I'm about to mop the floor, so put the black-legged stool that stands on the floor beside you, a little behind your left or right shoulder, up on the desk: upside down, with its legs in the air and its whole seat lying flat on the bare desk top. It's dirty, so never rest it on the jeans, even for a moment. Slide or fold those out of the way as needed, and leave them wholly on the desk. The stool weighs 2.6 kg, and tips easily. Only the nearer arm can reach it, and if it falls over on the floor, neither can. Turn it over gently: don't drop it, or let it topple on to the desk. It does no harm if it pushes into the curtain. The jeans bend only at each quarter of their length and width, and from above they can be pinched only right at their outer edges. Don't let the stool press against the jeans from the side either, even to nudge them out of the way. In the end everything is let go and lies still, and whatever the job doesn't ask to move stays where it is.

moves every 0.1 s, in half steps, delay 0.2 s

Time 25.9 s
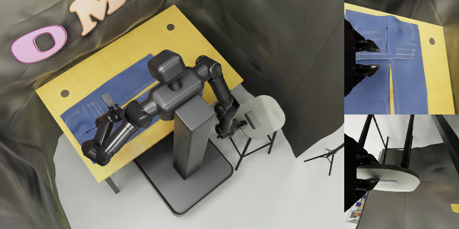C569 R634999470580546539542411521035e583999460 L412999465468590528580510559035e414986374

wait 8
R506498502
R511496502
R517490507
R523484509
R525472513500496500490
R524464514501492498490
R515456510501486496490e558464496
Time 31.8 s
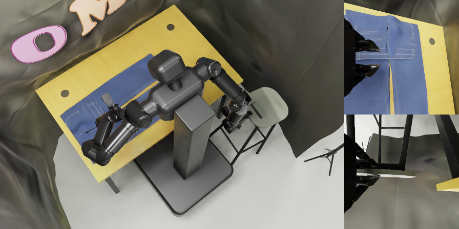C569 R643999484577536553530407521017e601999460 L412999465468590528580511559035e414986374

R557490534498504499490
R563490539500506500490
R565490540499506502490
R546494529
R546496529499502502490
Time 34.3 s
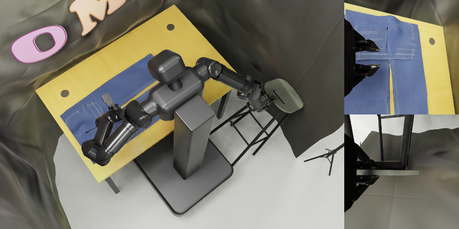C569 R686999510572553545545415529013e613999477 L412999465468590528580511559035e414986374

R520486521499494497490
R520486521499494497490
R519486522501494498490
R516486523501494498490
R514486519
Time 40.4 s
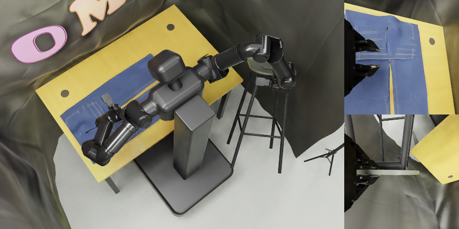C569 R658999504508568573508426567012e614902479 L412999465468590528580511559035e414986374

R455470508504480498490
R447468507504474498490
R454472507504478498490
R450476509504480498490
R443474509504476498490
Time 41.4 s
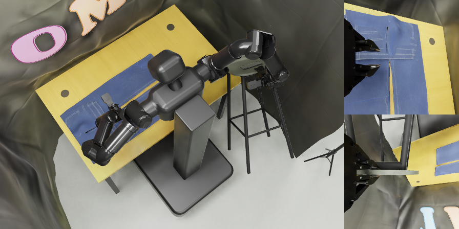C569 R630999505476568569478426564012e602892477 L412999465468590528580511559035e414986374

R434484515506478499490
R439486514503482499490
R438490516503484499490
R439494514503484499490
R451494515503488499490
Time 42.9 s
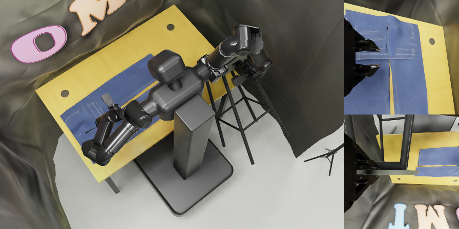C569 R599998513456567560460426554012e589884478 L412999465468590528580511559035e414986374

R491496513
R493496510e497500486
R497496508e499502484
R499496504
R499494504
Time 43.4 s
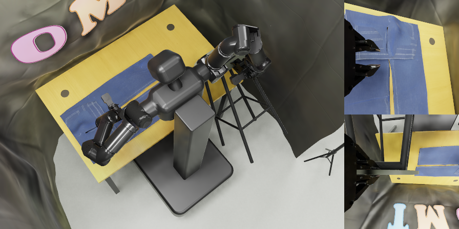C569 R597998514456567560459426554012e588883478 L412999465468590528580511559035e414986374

R499494504
R499496504
R499496504
R499496504
R499496504
R499496504
R499496504
R499496504
R499496504
R497498508
R493500510
R490504515500502500490
R485506519
R481508516500502500490
R481508516e500502486
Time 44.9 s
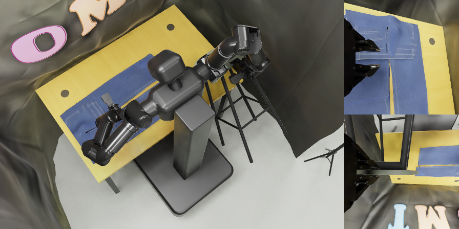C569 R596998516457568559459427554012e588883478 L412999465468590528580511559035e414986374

R483506517501502498490e500502483
R485504519
R488500521503502499490
R490500518500502500490
R488502514
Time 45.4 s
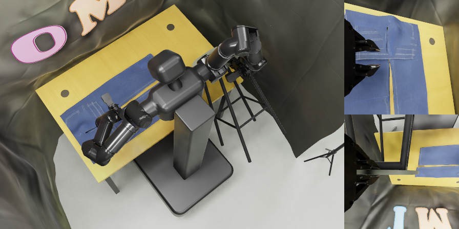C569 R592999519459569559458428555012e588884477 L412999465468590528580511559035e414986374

R488504514498500499490e500502486
R486502517e500502483
R486500520501500498490
R485498526498502499490
R483500525497500498490
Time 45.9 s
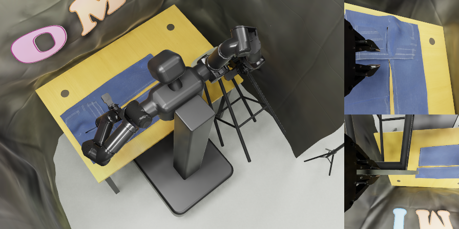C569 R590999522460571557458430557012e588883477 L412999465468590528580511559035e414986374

R478500529495500497490e495500487
R473502532495500494490e498500479
R466502542495498494490
R462504552493498493490
R460510555488498492490e509502501
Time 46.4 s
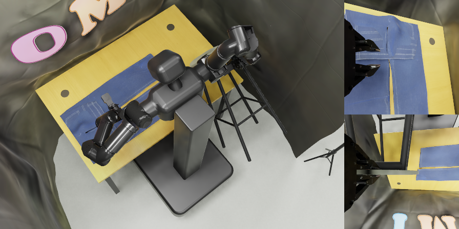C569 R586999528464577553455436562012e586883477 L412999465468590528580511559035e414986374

R455512559487498491490e523510494
R450512562488498489490
R450514562488496489490
R463510543490496493490e542518510
R463514543490496493490e559528506
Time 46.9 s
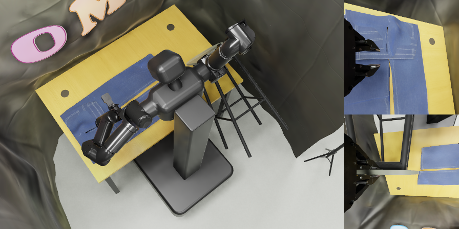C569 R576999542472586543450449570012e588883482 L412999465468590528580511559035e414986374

R459516557490498493490
R500500500500500500490
R500500500500500500490
R519506486491514496487
R507492505499502497488
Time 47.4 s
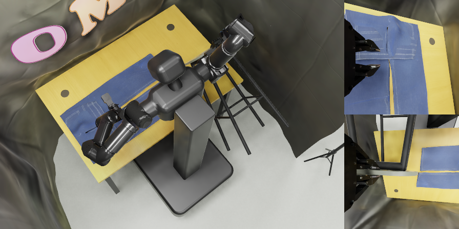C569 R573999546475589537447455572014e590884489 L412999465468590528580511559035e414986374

R506486499500500500488
R507492493502500501489
R513492495
R514488490
R510490492
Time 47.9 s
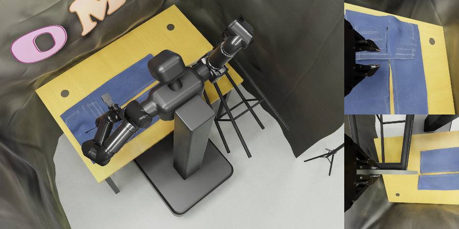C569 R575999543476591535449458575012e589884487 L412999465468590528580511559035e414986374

R504494501
R502496504
R502496504
R498496506501500498490
R496498509
R490502518498500496490e536518483
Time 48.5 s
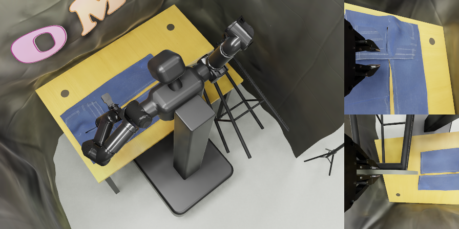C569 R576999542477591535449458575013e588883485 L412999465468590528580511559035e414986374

R487504523495500497490e549524485
R474504531495498497490
R500500500500500500490
R500500500500500500490
R517502485493508495490
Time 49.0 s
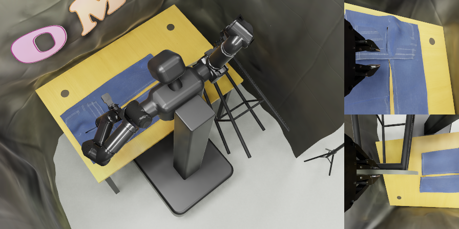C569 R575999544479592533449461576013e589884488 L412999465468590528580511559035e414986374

R503496502
R506492487
R512488482
R514490483
R510494490e497498486
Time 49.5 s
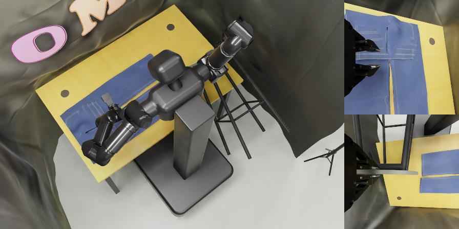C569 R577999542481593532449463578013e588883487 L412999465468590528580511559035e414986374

R504498498
hold
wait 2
L503492502503504499500
L505484506507510497500
L511466512513520495500
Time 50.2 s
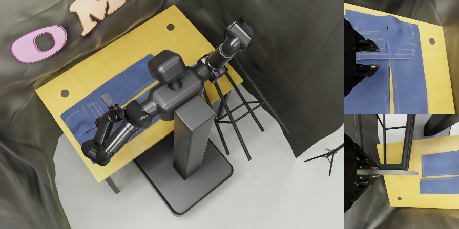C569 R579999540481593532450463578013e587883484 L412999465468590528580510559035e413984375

L515454513520528492500
L525440517526536491500
L534436514527542489500
L547440513525546488506
L549448507522546489506
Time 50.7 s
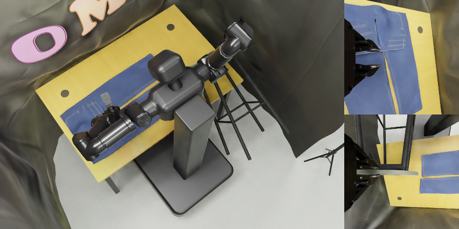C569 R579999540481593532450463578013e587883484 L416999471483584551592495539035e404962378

L546446515526544487506
L543444522530542489500
L545448523530540489500
L551450525530542489500
L552454526530542489505
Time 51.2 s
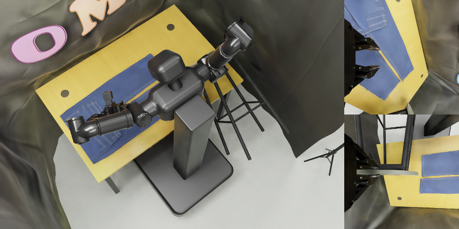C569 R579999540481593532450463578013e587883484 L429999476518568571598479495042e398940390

L554456530531540487505
L556458531531540487505
L558462533532542488500
L561466532532542488500
L558466535532540486500
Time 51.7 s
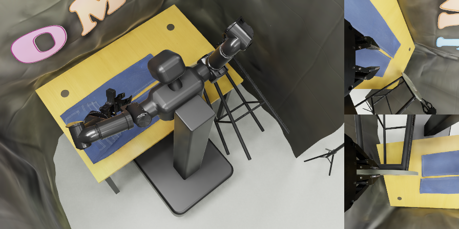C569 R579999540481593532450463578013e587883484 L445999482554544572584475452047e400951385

L555462543535536485505
L556460549536536486505
L564470541533540487505
L566476538532542486500
L559480534530536489500
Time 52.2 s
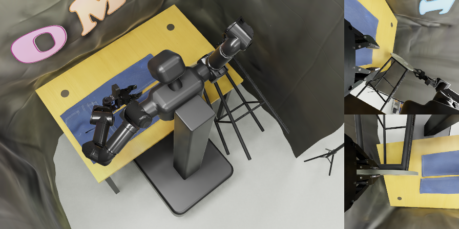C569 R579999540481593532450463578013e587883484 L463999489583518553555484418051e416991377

L552484531526530491500
L537490521517522493500
L523494516511514495500
L509498508506506499500
L502498504
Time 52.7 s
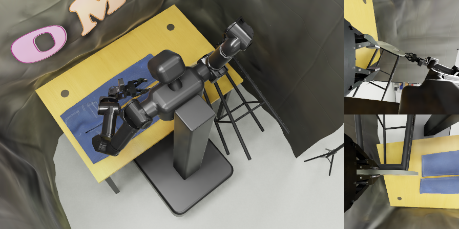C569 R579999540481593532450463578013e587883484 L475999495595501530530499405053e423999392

hold
hold
L508500506502498501500
L516500511502496504500
L541498526507494507500
L558500535512492511500
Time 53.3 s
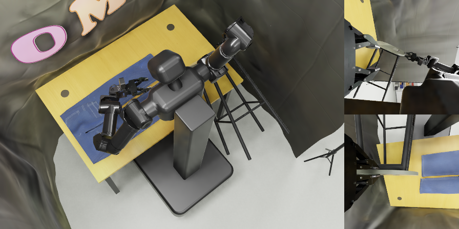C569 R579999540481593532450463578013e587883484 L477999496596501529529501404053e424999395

L578500542515488513500
L589502547516486516500
L599502544516486516500
L600502542516486516500e555536523
L600504538516488516500e562536523
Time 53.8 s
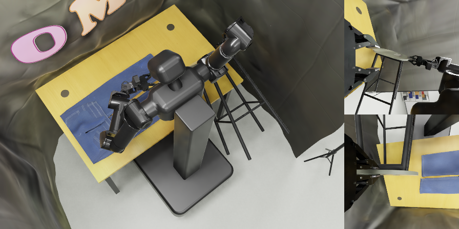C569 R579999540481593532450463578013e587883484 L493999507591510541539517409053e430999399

L602504536517486514500
L603508534516486516496
L604510533516486516500
L601510533514488512500
L597514533510490510500
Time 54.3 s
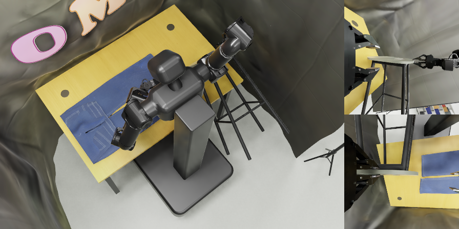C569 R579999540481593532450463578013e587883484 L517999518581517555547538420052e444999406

L578514527504496505500
L565510523
L538510519
L525506513
L510504507e491498516
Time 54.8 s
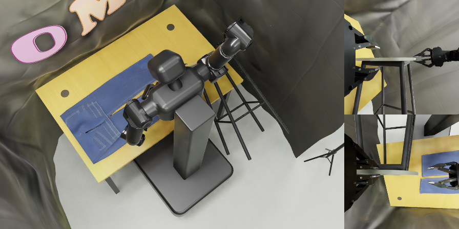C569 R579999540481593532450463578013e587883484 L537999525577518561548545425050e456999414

L502500504e488498511
hold
hold
hold
L510502507500500500495
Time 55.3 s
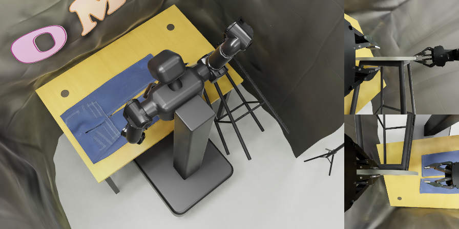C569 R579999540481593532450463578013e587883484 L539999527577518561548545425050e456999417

L518504512500500500495
L533508523500500500489
L543512532500500500492e512498550
L547512535500502500489e510496556
L543512532501502503492
L530508523499502502493
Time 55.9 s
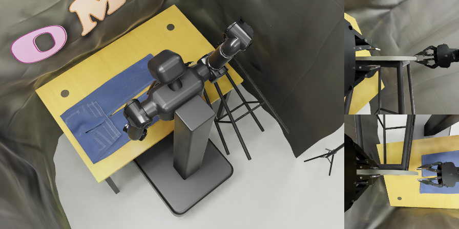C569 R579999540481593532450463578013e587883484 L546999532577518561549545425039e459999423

L521504515
L507504507500500500468e489496519
L503500502500500500469e486496513
L500504500501500503480
L500504500499500502487
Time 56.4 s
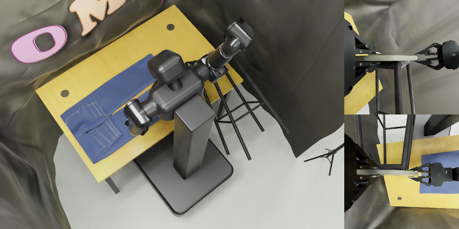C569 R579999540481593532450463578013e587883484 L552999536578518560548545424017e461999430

L500504500500500500487
L500504500500500500487
hold
hold
hold
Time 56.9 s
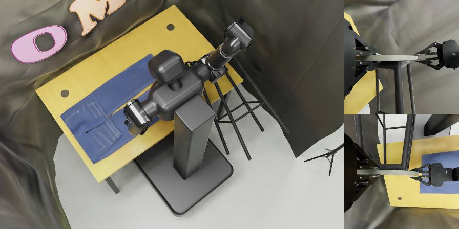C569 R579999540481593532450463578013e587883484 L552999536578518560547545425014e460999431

hold
R500500500500500500516
R500500500500500500516
R499502497499500502513
R498506489 L505470503505500496490
R500506490 L498460513508498496490
R500500500500500500500 L498460513509498494490
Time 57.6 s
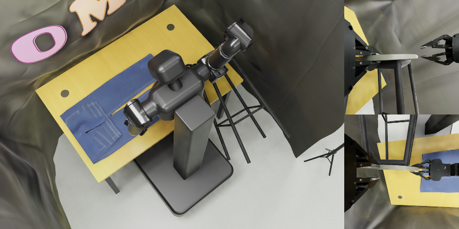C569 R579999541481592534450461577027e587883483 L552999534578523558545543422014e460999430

R500500500 L498462513508498496490
L498462513508498496490
L495464514508496496490
L495464514509496497490
L495464514509498497490
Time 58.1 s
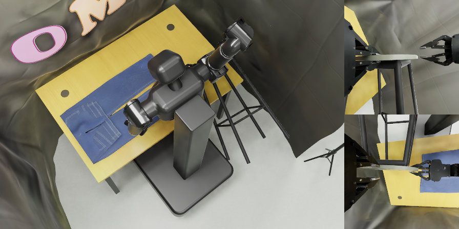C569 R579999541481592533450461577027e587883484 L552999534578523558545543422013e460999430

L495464514508498496490
L495464514508498496490
L494466515508496496490
L492468519506496495490
L489474524505498493490
L483478527503498492490e480492525
L481482531501498491490e475490529
L478488531498498492490
L475494536497498491490
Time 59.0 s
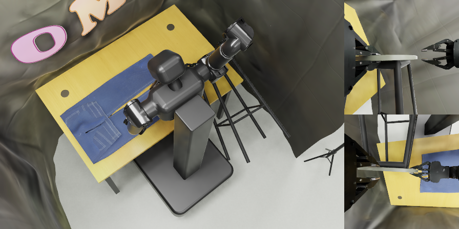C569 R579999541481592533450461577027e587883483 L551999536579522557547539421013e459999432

L473500540495498489490
L470504540494498488490
L471506538492498490490e482488534
L472506537492498490490e478486536
L477504533496498492490
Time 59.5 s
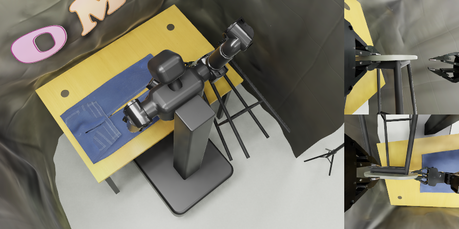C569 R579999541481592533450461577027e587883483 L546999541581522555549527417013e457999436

L485496526499498494490
L487494523499498494490
L487494523500498493490e487490523
L487494523500498493490e483488525
L489492519
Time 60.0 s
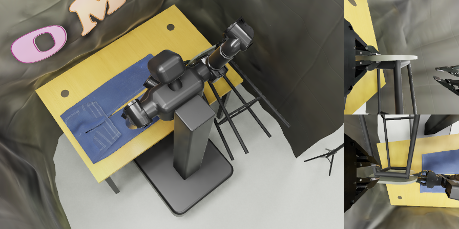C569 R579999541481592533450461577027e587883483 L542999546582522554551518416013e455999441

L490490518502498497490
L490490518501498496490
L491488516
L491486516502500497490e485490519
L491486516502500497490e482488522
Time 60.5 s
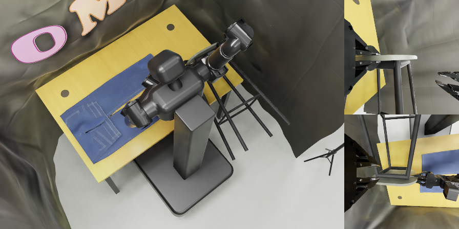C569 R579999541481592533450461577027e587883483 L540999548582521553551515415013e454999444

L491488513
L491490513502498497490
L492490512
L492490512
L492490512
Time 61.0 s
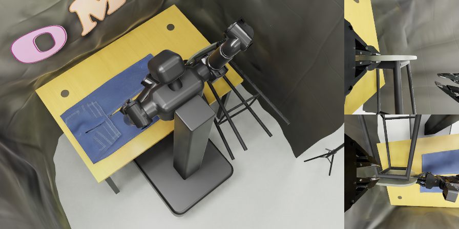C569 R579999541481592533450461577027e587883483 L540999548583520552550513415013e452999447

L492490512
L492490512
L492490512
L492490512
L493490510
L493490510
L493490510
L493490510
L493490510
L492490512
R500500500500500500523 L493492510
R500500500500500500523 L493496510
R500500500500500500516e530516470 L494500508
R500500500500500500505e538520463 L494502505
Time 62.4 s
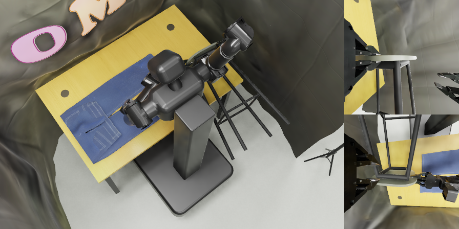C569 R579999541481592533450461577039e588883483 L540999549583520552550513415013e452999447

R495498504 L495504504e489494509
L495506504e488492511
L496508502
Re526514477 L496510502
Re525514478 L496510502501498503540
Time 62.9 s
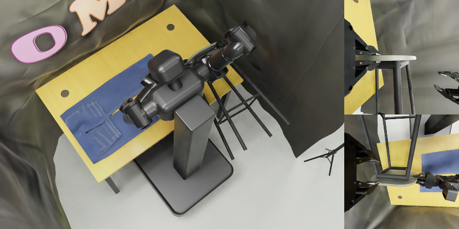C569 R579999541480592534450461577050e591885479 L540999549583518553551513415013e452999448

L496510502501498503540
L497510498498500503536
L500510493496502502517
L502510494497502501505
L501508496
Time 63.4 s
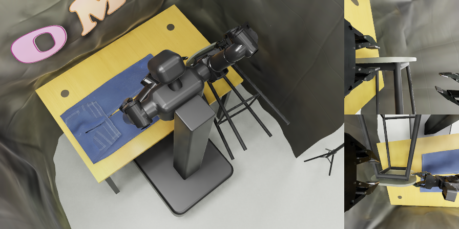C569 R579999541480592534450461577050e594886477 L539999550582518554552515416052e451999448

L502506497
L502502497
hold
hold
hold
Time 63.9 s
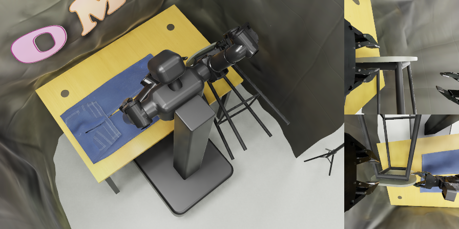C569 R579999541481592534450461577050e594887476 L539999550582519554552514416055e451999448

R507500493 L491498492
R516500487501502498500 L482496488
R532498471507504497500 L459492472
R543498455508506498500 L441486459
R554502435508508498500 L420484447499496502500e421492438
R561506423511510495500 L416480439499494502500e419488427
R556512415512510496500 L412480434496486502500
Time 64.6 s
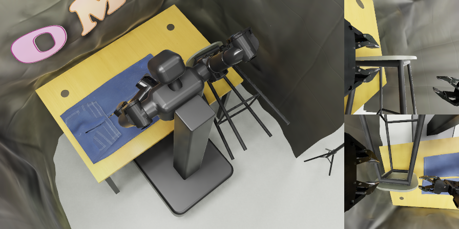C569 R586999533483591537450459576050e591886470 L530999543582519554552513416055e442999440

R553516413511512498500 L412480434492478502500
R551520409509512497500e480488511 L414480431490476500500
R551524404509512494500e494498501 L416478432490476500500
R545528403508512496500 L413482433489476502500
R541530405509512497500 L412484434491476503500
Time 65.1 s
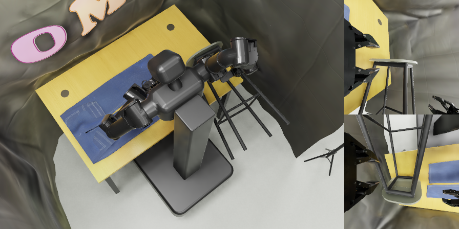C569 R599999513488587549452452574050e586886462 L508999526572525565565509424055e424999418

R539532408512512496500e530528467 L412486434491476503500e470452402
R538534410512512496500e539530476 L412488434489476502500e475446405
R531542402508510498500 L408488436490476500500
R529544406511510498500 L407490438489476502500
R526548413512510496500e540556452 L408492439491476503500
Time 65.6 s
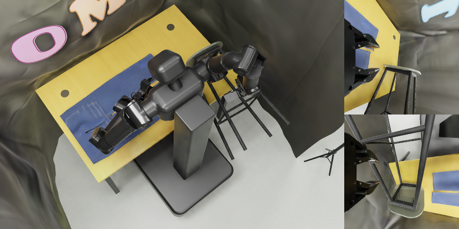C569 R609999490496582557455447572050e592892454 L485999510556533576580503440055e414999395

R525550418512510496500e547558464 L412492441491478503500
R512548430506506499500 L425496451491480503500
R509544445 L437496461493484503500
R507530468e537534499 L462496474497490501500
R506520480e542524517 L474500485497494501500
